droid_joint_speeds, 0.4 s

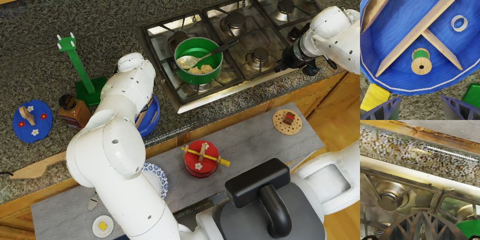R joints 90 -71 -111 -109 -53 -38 -23, 404 -391 209, 37 -7 -93, -19 97 -15, 0. L joints -45 -80 64 -83 1 -32 -26, 580 105 94, 38 -2 -93, 6 100 0, 42. Camera 1 194 977, 42 -20 -89, -43 -90 0

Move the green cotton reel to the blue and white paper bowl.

[0.00, 0.00, 0.00, 0.00, 0.00, 0.00, 0.00, 1.00, 0.12, 0.00, 0.02, -0.03, 0.07, 0.14, 0.05, 0.50]
